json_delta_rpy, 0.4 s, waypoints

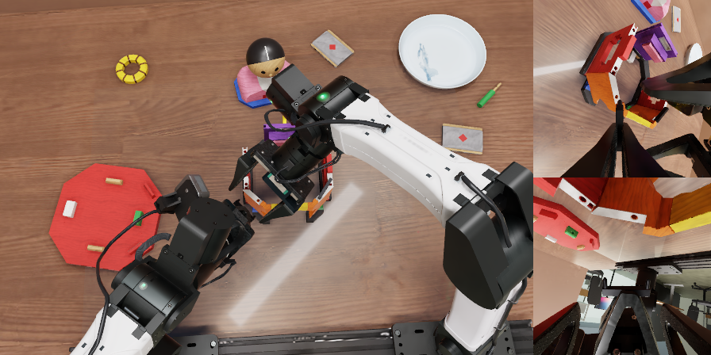R 231 80 159, -40 66 -63, -72 -65 -23, 68. L 216 93 142, 59 -40 -70, 36 -65 67, 5. Camera 30 52 850, 33 0 -94, -6 -100 -2

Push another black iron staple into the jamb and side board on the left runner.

{"right": {"position": {"x": 13.6, "y": -26.1, "z": 14.1}, "rotation": {"roll": 1.2, "pitch": -3.7, "yaw": 0.3}, "grip": 0.74}, "left": {"position": {"x": 2.6, "y": -0.5, "z": 0.8}, "rotation": {"roll": 1.5, "pitch": 2.1, "yaw": 0.1}, "grip": 0.00}}
